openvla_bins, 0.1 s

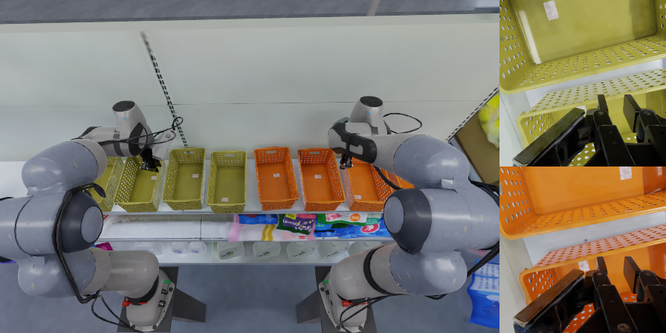R 389 -9 1119, 3 57 82, -21 81 -55, 25. L -391 3 1130, 3 57 82, -21 81 -56, 24. Camera 1139, -2 -53 -85

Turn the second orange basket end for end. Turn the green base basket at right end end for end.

131 128 129 130 135 138 71 140 128 128 130 136 137 70
